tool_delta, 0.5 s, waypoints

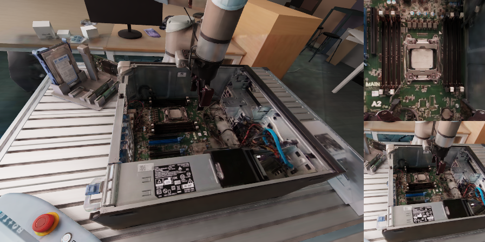R 90 324 390, -2 100 8, -19 -8 98, 87. Camera 410, 10 75 66, 99 -13 0

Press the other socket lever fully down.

R530500501500500500499
